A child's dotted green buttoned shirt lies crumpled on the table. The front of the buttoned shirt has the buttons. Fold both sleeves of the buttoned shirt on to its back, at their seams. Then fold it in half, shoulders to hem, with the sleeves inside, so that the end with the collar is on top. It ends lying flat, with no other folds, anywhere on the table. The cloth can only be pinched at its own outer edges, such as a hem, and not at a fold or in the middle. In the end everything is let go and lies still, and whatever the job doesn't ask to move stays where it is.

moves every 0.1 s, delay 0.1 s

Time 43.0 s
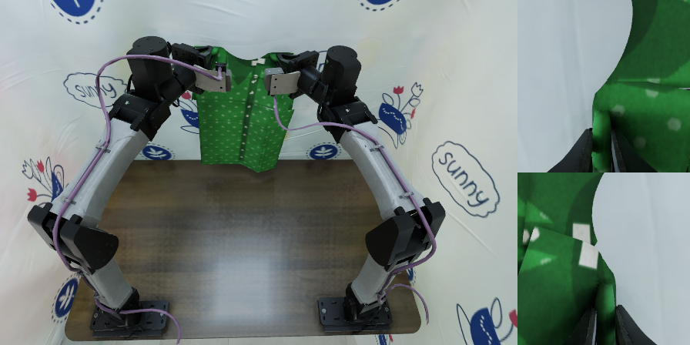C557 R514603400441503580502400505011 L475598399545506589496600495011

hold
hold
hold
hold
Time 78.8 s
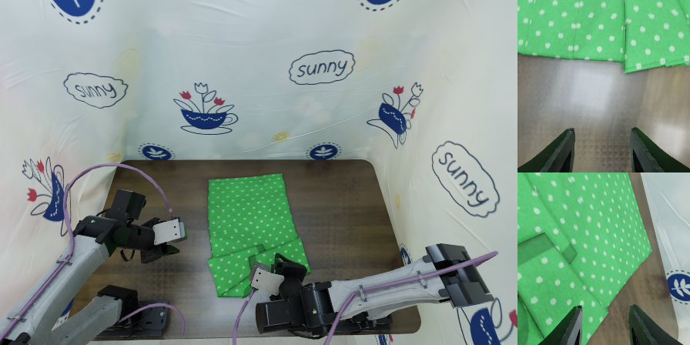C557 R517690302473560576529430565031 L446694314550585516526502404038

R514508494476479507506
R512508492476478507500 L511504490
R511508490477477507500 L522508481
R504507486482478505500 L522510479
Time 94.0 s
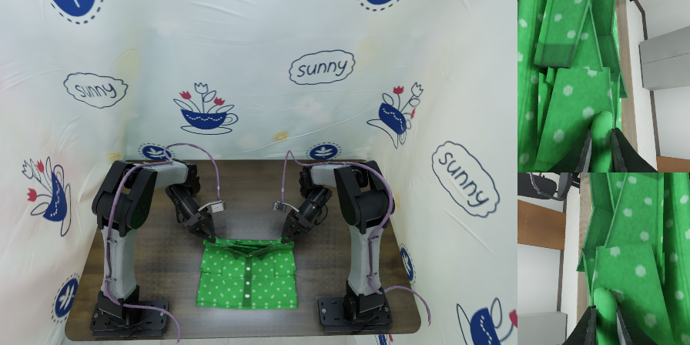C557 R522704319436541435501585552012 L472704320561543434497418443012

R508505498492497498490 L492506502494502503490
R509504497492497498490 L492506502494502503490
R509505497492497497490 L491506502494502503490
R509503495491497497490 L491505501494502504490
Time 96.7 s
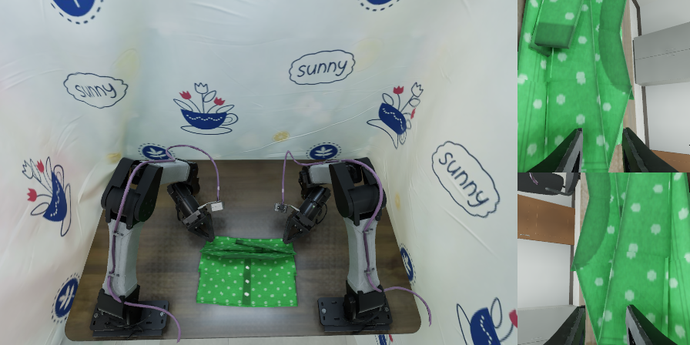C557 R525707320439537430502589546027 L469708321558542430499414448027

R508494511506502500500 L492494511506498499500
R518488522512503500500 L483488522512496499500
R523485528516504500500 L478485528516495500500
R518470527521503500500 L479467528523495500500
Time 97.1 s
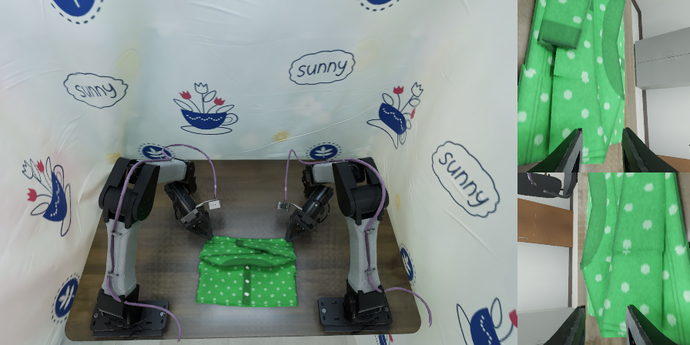C557 R529707324436540435504587549027 L466707325562543434502416446027

R511457521525502500500 L484453525528496501500
R511456515526501499500 L478454518529496501500
R515461513524502499500 L469463514528495502500
R516474510518503499500 L469480510521495503500
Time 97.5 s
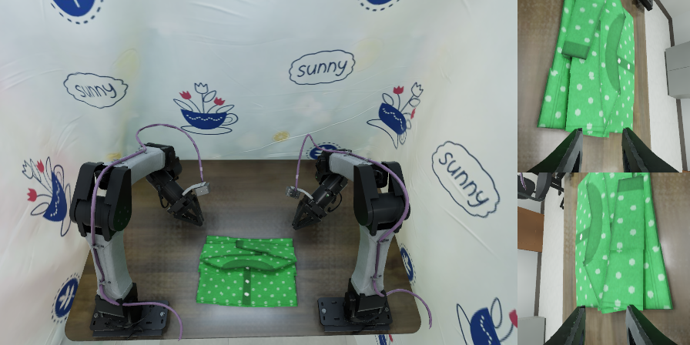C557 R532696329434553446505575566027 L461694331566556450505430429027

R522484508516503498500 L464491507519496503500
R525489505517502498500 L462495506521498503500
R526490504518501499500 L461495505522498503500
R528490505521501499500 L459492506524498503500
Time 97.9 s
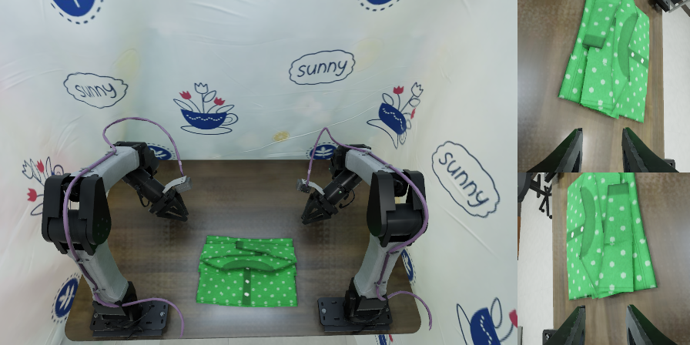C557 R539691331433560457511566575027 L450690333568564464513441420027

R526492506521500499500 L462492506523500503500
R523493506520499499500 L465494506521501503500
R519494506518499499500 L471496505519501503500
R518495506517499499500 L482498503514503503500
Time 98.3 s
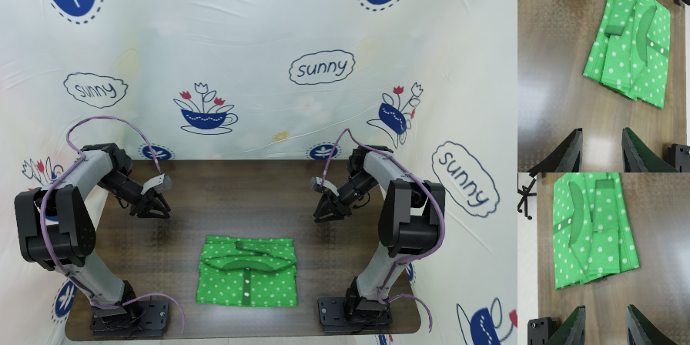C557 R547689331432566468514555582027 L438687334569569479519455413027

R516496506516499499500 L491498502511504503500
R515495506515499499500 L496498503509504502500
R512495506514498499500 L497498503508503502500
R511495505513498499500 L497498503507502502500
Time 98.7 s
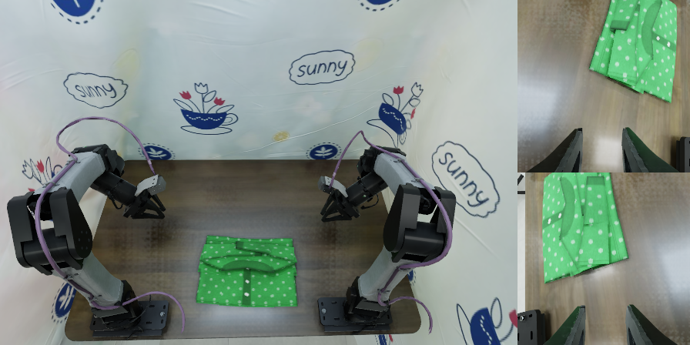C557 R552688332432569474515548587027 L435687334569570482518459410027

R510495505512498499500 L497498503507502502500
R510495504512499499500 L498498502505501502500
R510495504512499499500 L498499501504501502500
R507496504511499499500
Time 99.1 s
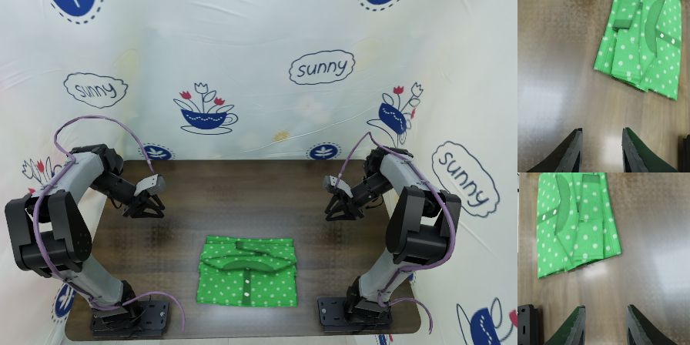C557 R555687332432570478516543589027 L435686335568572485517464408027

R504497504509499499500
R502497504508498499500
R501497504508498499500
R501497504507499499500
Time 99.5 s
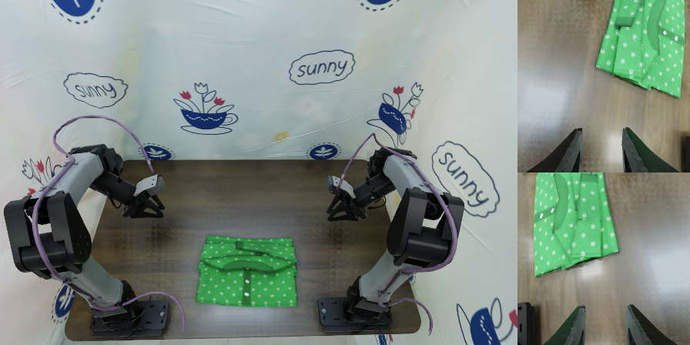C557 R556687332431570480515541590027 L434687335567573486517466408027

R501497504507499498500
R501497503506499499500
R501499502504499499500
hold
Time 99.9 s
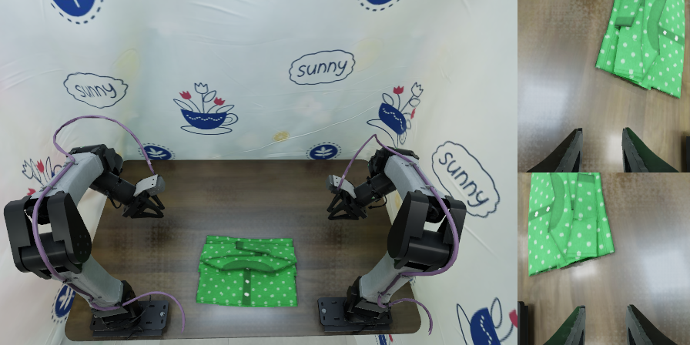C557 R556686333432572483515535592027 L434687335567573486517466408027

hold
hold
hold
hold
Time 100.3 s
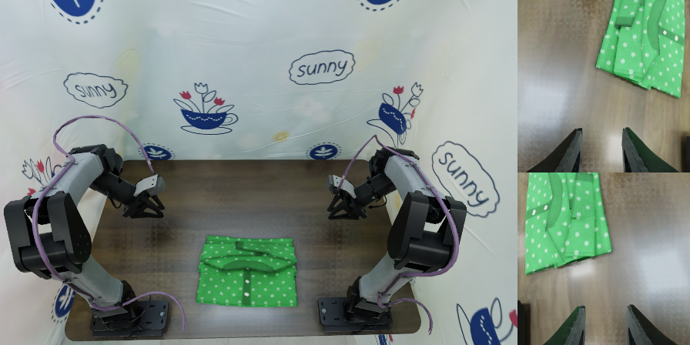C557 R556686334433572484515535593027 L434687335567573486517466408027

R490504490502495498500 L511505491502506502500
R480507481505489495500 L522509481505512505500
R480506482506489495500 L521508482505512505500
R478506482508487494500 L525508483508515506500
R478509482508487493500 L525511484509515507500
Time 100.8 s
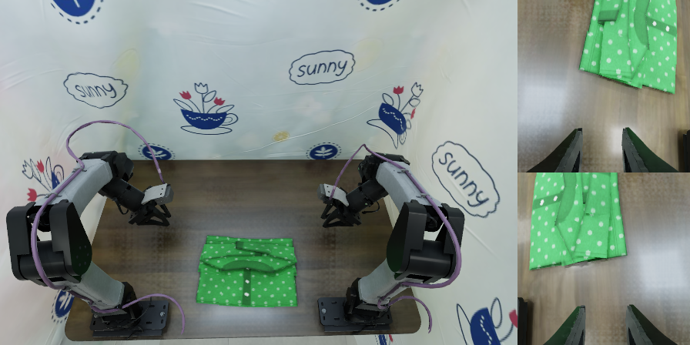C557 R551688328437575480506530595027 L440689329563575481508469405027

R483509485506491494500 L519512487507512506500
R479509484507489494500 L523511485508514506500
R478510484508489493500 L525512485510515507500
R481509487506491494500 L520511488508512506500
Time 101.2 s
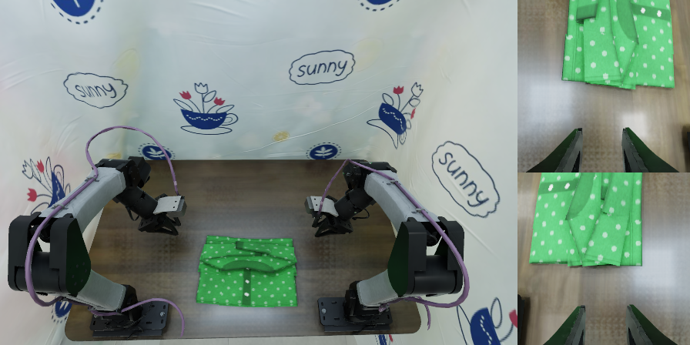C557 R544690321445580477493523597027 L447692322556580477494476403027

R479508485507490494500 L524511486509513506500
R478510486508490493500 L524512487510513507500
R481509488506492494500 L520511489508511506500
R480508487507492494505 L522510489508512506505
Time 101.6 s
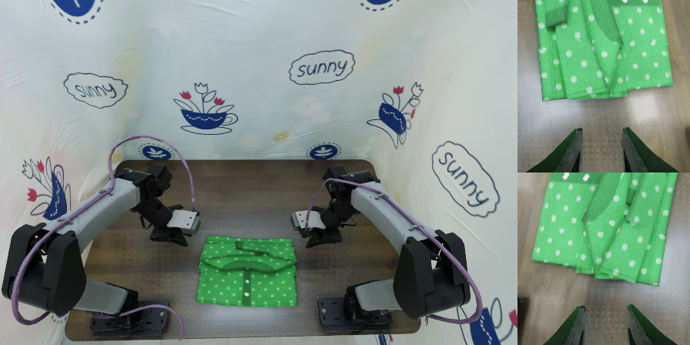C557 R537693313454585474478517596027 L455695315546585474478482404027

R481508491507494494505 L520510492508510505505
R480509488507493494500 L521511490509510505500
R486506494505497496500 L516507494507507504500
R489505498505499497500 L513506498507505503500
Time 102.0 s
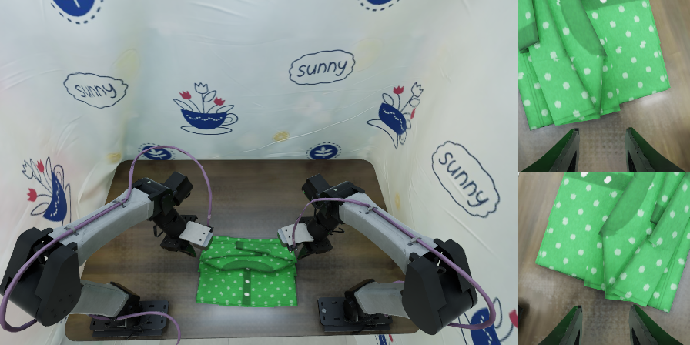C557 R531695307461589474466512593031 L461698309538588473466486407031

R489504499504499497500 L513506500506504503500
R488504497504498497500 L513506498505505503500
R489503497504498498500 L513505497505505502500
R491503498503499498500 L510505498504504502500
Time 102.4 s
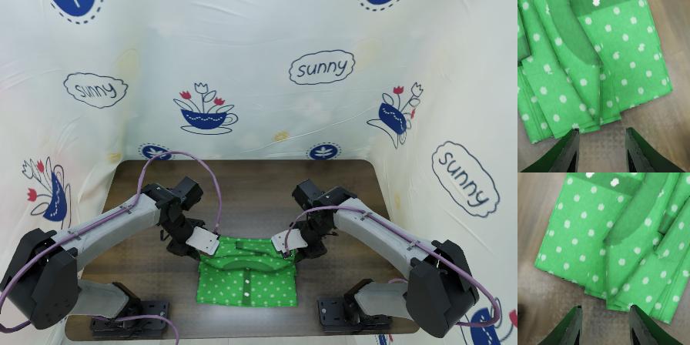C557 R528697305465591476462510592031 L465699308534591475461489409031

R491503499503500498500 L510505499504503502500
R491503499503499498500 L510504498504503501500
R491503498503499499500 L510505498504503501500
R492502499 L508504499503503501500
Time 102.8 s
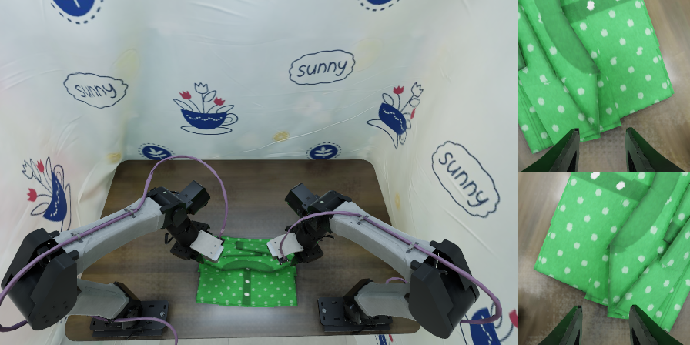C557 R525697303469592477458509590031 L467700306531592476457491410031

R494502501 L507503502503501501500
R496500503 L505502503
R496500504 L505501504
R496500503 L505501503
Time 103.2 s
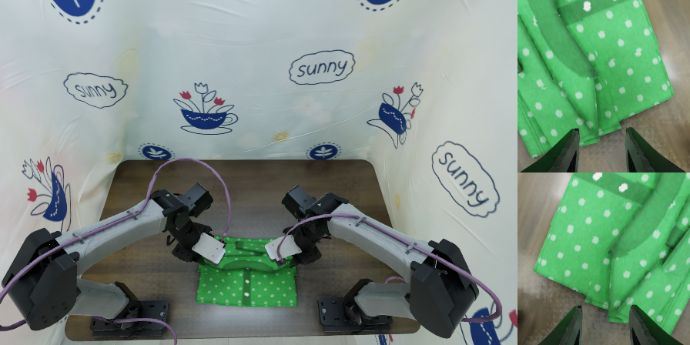C557 R525698303469592477458508590031 L467700305529593476456491411031

R496500503 L505501503
R497499502 L504501503
R498500501 L503501503
L502500502
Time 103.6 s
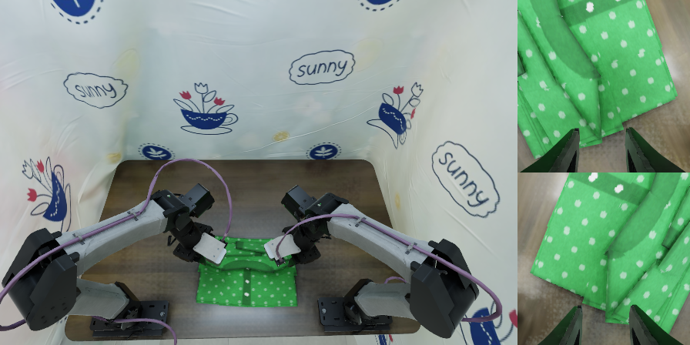C557 R524698303469592478459508591031 L468701306530593478456493411031

hold
hold
hold
hold
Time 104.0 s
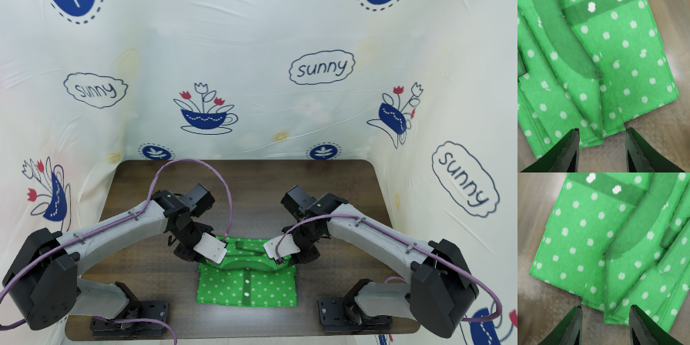C557 R524698303468592478460507591031 L468701306530593478456493411031

hold
hold
hold
hold
hold
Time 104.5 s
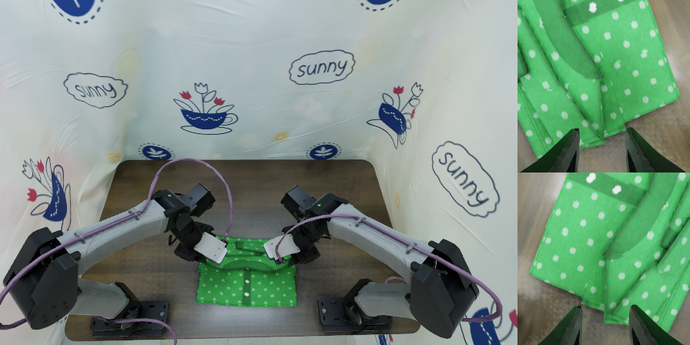C557 R524698303468592478460507591031 L469701306530593478456493411031

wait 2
R497511499500502499500 L503511499499498500500
R495521498499503499500 L506520498498496500500
R494523498499504499500 L507523498498496500500
R493522502499504500500 L504524496498496501500
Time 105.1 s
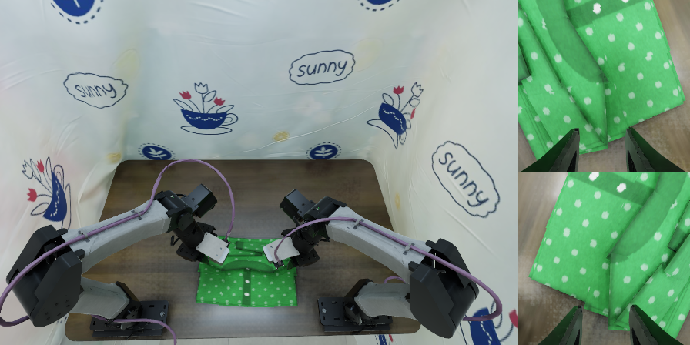C557 R524702301469593478460509591031 L470704306529593478457492410031

R493519504500504500500 L503521498499496500500
R494518504500503500500 L502520498499497499500
R495515503 L501517498
R495513504 L500515498
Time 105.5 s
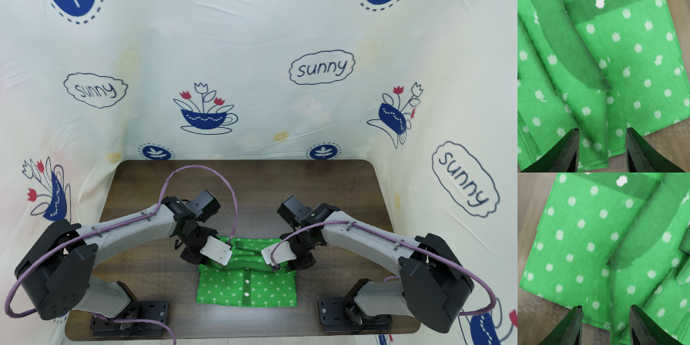C557 R523707301469593478462509592031 L471709306530593478460491409031

R496512504 L500513498
R497512503 L499513497
R498512502 L499514496
R499512502 L498514495
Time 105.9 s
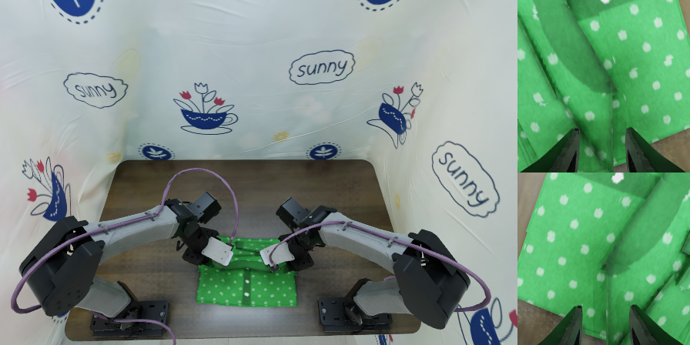C557 R522710302468592479463508592031 L472712306530593479460492409031

R499510502 L498512495
R499507502 L498508495
R499505502 L498506496
R499504502 L498505495
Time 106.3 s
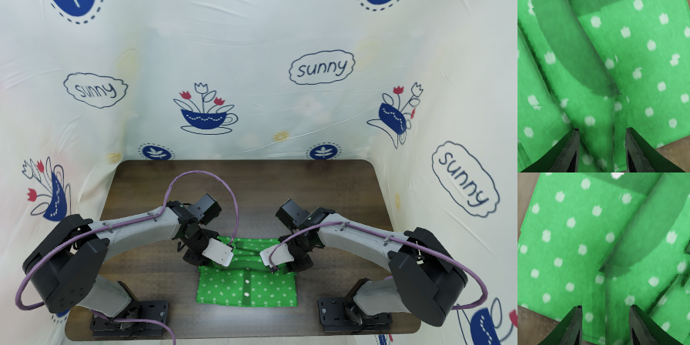C557 R522712302468592479463508592031 L472714307531593479460492409031

R500504501 L497505494
R500504500 L497505494
R500503500 L498504495
L499502497
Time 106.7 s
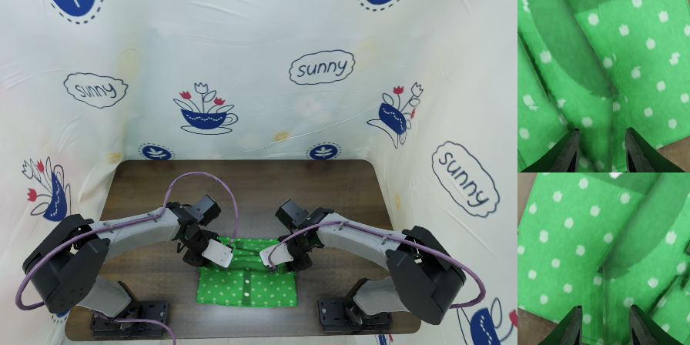C557 R522713302468592479463509593031 L471715306530593478460491409031

L501500498
hold
hold
R500500500500501500469 L500500499500500500469
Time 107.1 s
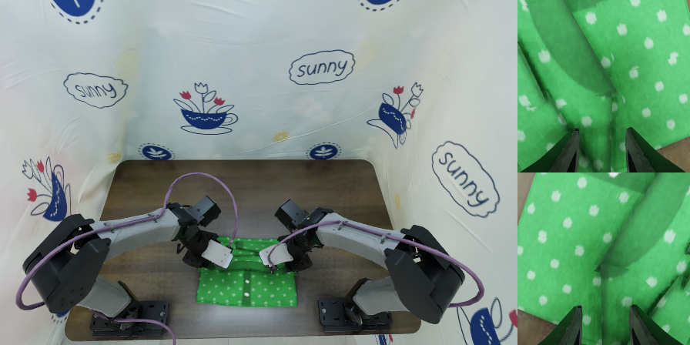C557 R522713302469592479463509593031 L471715305530593478460491409031

R500500500500501500469 L500500499500500500469
R500500500500500500487 L500500500500500500487
R500500500500500500490 L500499500500500500490
R500500500500500500490 L500499500500500500490
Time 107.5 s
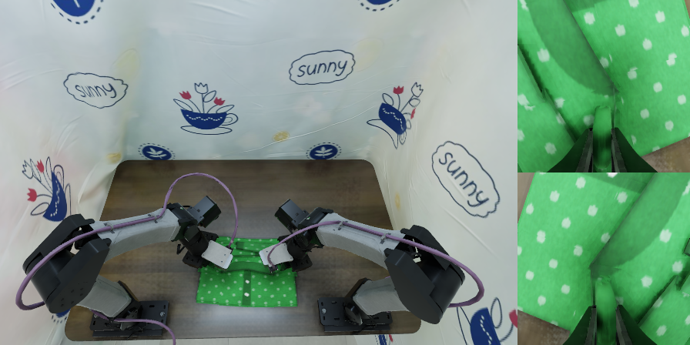C557 R522713302468592479464509593012 L471715305530593478460491409012

R500500500500500500490 L500499501500500500490
hold
hold
hold
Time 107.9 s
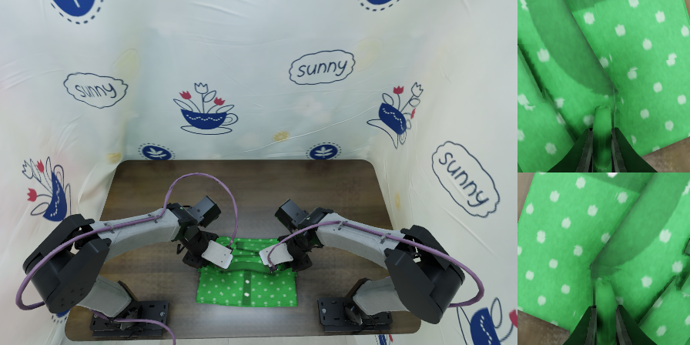C557 R522713302468592479464509593012 L471715305530593478460491409012

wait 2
R501493504494501504490 L500491505494499496490
R501485508488501508490 L500482509488498493490
R500479512482503511490 L501477514482496490490
R497474513480502514490 L501476513480496490490
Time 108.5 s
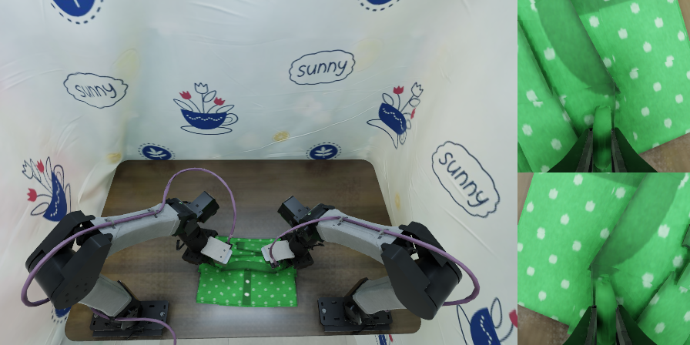C557 R523712304466591474467514593012 L471713308534590473463486408012

R496474510479502514490 L500479509477496491490
R497474508477503514490 L499480506476496492490
R497476509477504514490 L499482507476495492490
R497477510476506514490 L499483508476493493490
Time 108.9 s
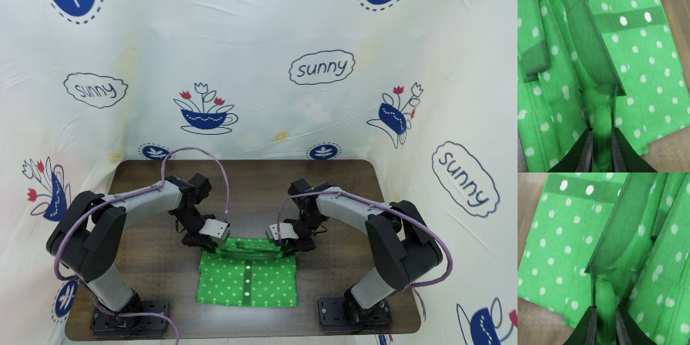C557 R523707311456581461472529592012 L472708315544580459468471410012

R498479511476508513490 L499485509476492493490
R498480512476509513490 L500486510475491494490
R497483513477511512490 L500489511476490495490
R497484514477512512490 L500490511476489495490
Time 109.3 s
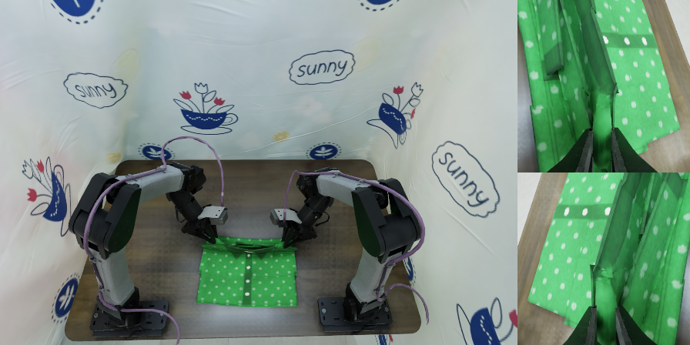C557 R524705318445566450477545586012 L472706321553567448474454415011

R497487515477513511490 L499492511476488496490
R497489517477515510490 L499494512476487496490
R497488511483511508490 L499494506482491497490
R497489509485511507490 L500495505483491497490
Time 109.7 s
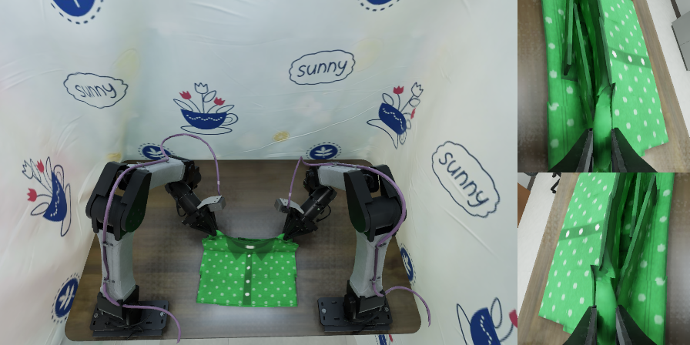C557 R524706323434552446484561578012 L472706326562554443482439423011

R497490509486510507490 L500495504484491498490
R497493511485511507490 L500497507484491498490
R498493509488509506490 L499497504487493499490
R498492507490508505490 L500497503488493499490
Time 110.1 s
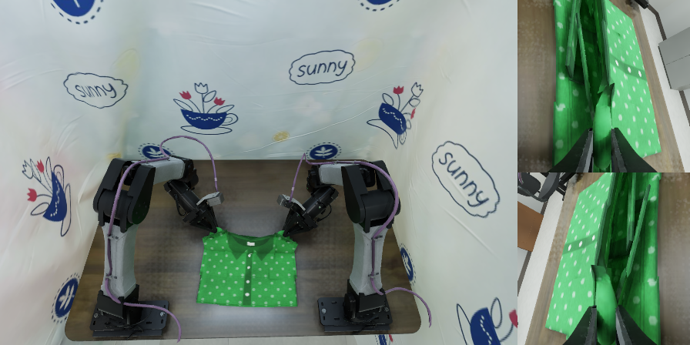C557 R524707326427543446488569572012 L472707329567546442486431429011

R497491508491508505490 L500496502489493500490
R498493509490509504490 L500498504488493500490
R498495510488510504490 L499500505487492500490
R498495510488510504490 L499501506487492500490
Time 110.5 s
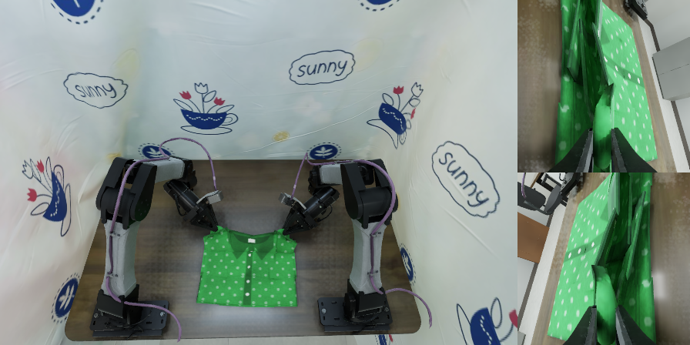C557 R524708328424539448490573568012 L472708330571542443489426433011

R498494508490508503490 L499499503489494500490
R498492506492506503490 L499496501491496500490
R498490504494504502490 L499494499493497500490
R498490504494504502490 L499494498494498500490
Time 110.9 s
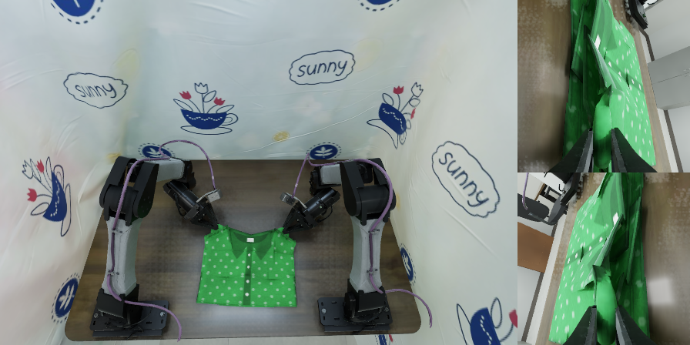C557 R524709329421535450492576565012 L472709332573538444492423437011

R498491503494504502490 L498495498494498501490
R499491503494504502490 L498495498494498501490
R499492502495503502490 L498496498495499501490
R500494501496502501490 L499498499497499500490
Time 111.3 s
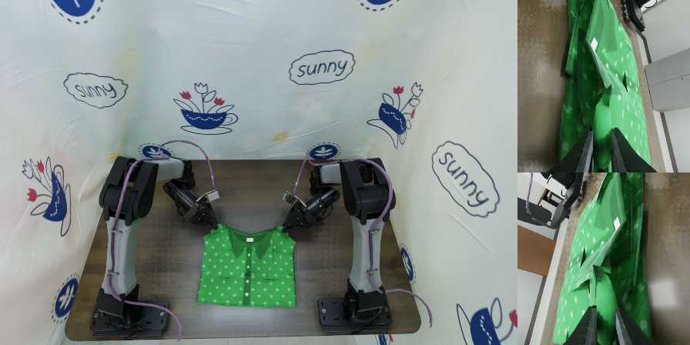C557 R524707330419533451493578563012 L472708332574536444493421439011

R499497500
hold
hold
hold
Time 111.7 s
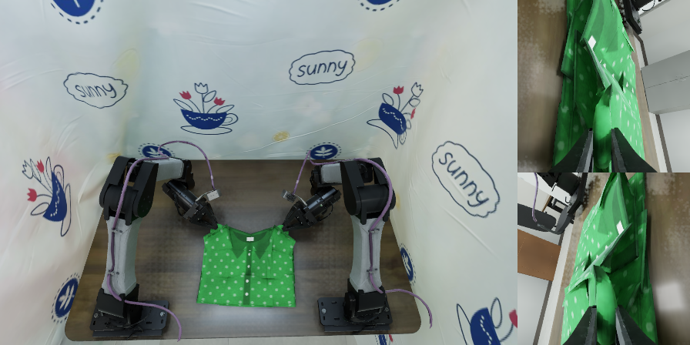C557 R524706330419531451494579561012 L472708332574535443493420441011

hold
hold
hold
R500501500501499500517 L500501500500500500517
R501501500501499500517 L500501500500500500517
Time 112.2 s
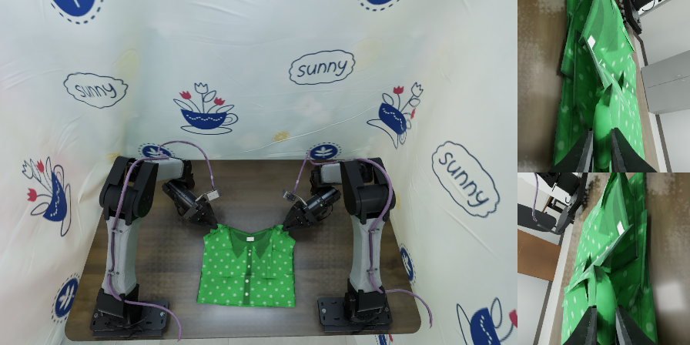C557 R524706330419531451494579561013 L472708332574535443493420441013

R501501500501500500514 L500501500500500500514
hold
hold
hold
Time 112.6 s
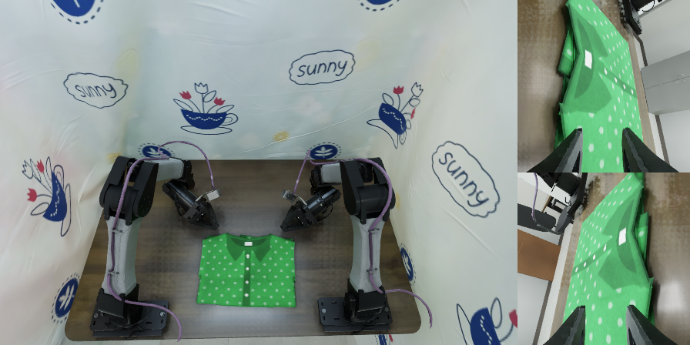C557 R524706330419531451494579561027 L472708332575535443493419441027

R513496506504500499500 L488495508503500501500
R525492514506500497500 L477490517506499502500
R532489517507500496500 L471487521507499503500
R527472517513499492500 L474473518513499506500
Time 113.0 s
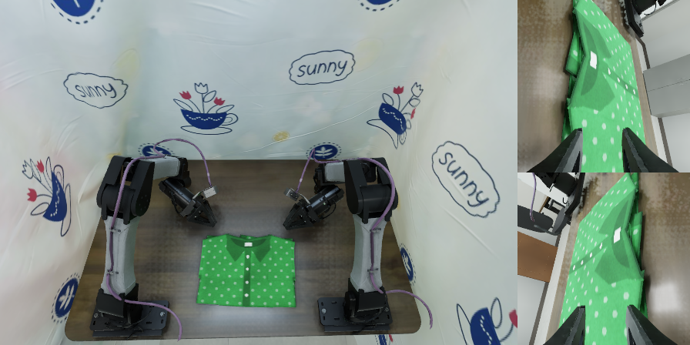C557 R527706333418533454495577563027 L469707335577536447495421439027

R519457511516498489500 L481459512518500509500
R520453508520498487500 L476454507522500511500
R526457508520500487500 L468456507524499511500
R525474504513501488500 L468474504519498511500
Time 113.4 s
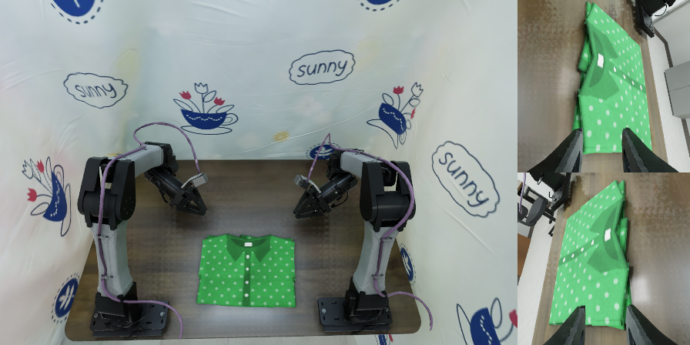C557 R535693339421549463501561579027 L461693341576550458502435424027

R531487502510502488500 L462489502516497511500
R533491502511501488500 L461495501515498511500
R533489502513501489500 L460494502517499510500
R526490501512500491500 L469493503517501508500
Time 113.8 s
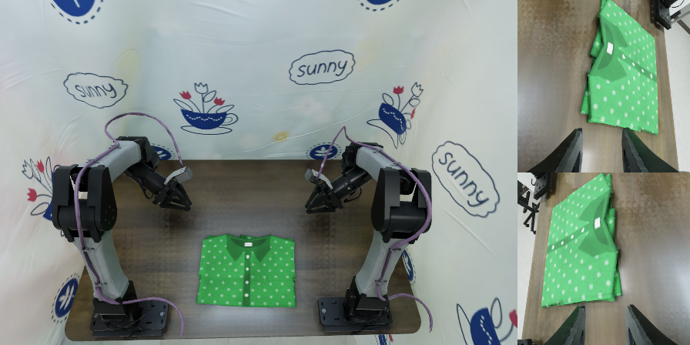C557 R543691340424558470508555583027 L451691342574558467510441420027

R522491500511499492500 L474494502516502508500
R519494500510498493500 L478495501514502507500
R518494500510499493500 L478495501514502507500
R517493501509499493500 L479494502513501506500
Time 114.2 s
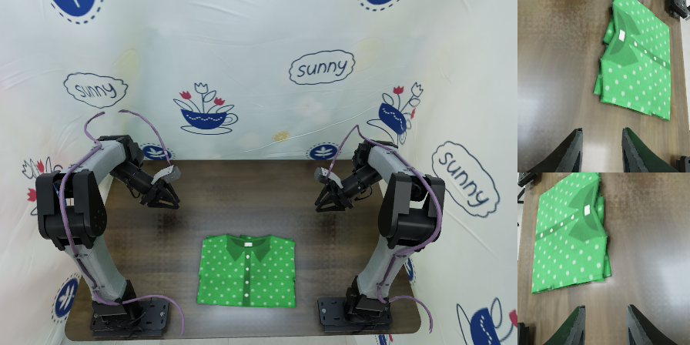C557 R550689341428565476512547588027 L442689343572565475515451414027

R514493501509499494500 L483495502512502506500
R512494501508499495500 L486495501511502506500
R511494502508499495500 L487496501511502506500
R511494502508500495500 L487495501511502505500
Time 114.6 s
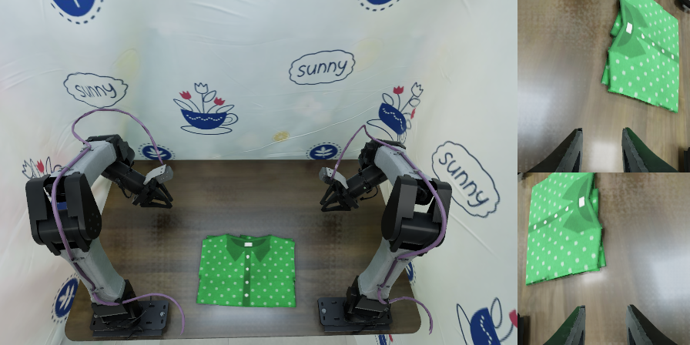C557 R553688341429567478514543589027 L439688343571567479516455412027

R511494502508500495500 L487495502510501505500
R510494502508500496500 L488495502510501505500
R508495502507499496500 L492496501508502505500
R505496502506499497500 L494496501508502505500
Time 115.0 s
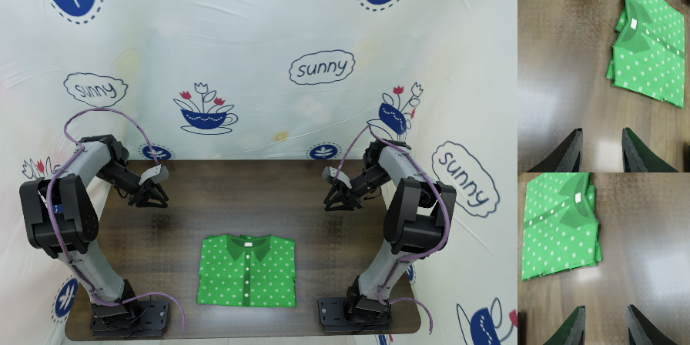C557 R555687341430569481515540591027 L436688343571569482517459411027

R504497502505499497500 L496497501507502504500
R504496502505499497500 L496496501507502504500
R504496502505500497500 L496496501507502504500
R503497502504500497500 L497496501506502504500
